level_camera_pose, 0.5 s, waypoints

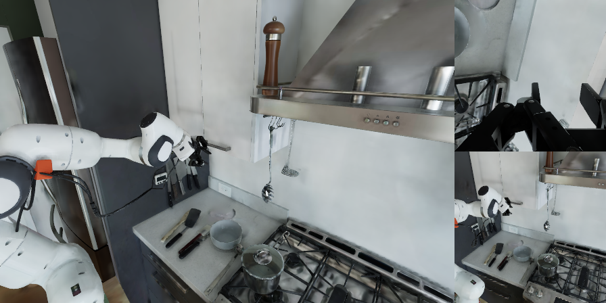R -91 379 896, 50 65 58, 24 -75 62, 48. Camera 889, 0 36 93, 100 0 0
R477595474550565558524425562048

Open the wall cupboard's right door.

R460575491555555563536416541048
